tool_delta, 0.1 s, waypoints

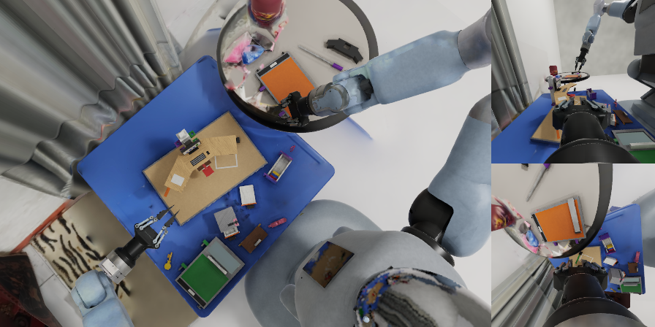R 92 1087 308, -50 86 5, 35 26 -90, 29. L -201 1124 39, 67 21 71, 71 8 -70, 20. Camera 1304, 0 99 15, 100 0 0

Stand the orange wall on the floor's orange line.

R541486495492513491499 L500500500500500500499
